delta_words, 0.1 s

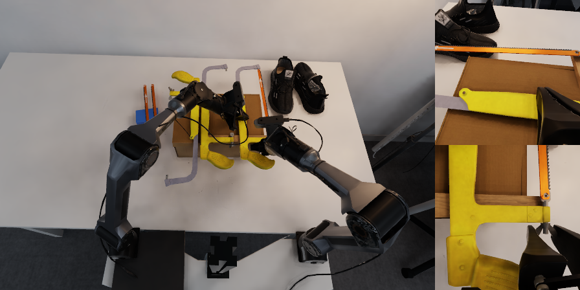R 198 749 386, 14 91 39, 99 -15 1, 26. L 112 737 498, 75 66 7, 10 0 -100, 0. Camera 886, 2 89 46, 100 -2 0

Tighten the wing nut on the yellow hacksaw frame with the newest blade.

R close 6 L tipaway 0
